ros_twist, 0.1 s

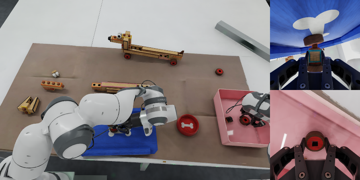R 405 -648 23, 0 0 -100, -88 -47 1, 51. L 315 112 53, -10 90 -43, -97 1 25, 31. Camera 0 -1 975, 51 1 -86, 6 -100 2

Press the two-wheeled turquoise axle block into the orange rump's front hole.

right_twist: {linear: {x: 0.000, y: 0.000, z: 0.000}, angular: {x: 0.00, y: 0.00, z: 0.00}}
right_gripper: {position: 0.012}
left_twist: {linear: {x: -0.010, y: -0.005, z: -0.008}, angular: {x: 0.21, y: -0.29, z: -0.02}}
left_gripper: {position: 0.000}
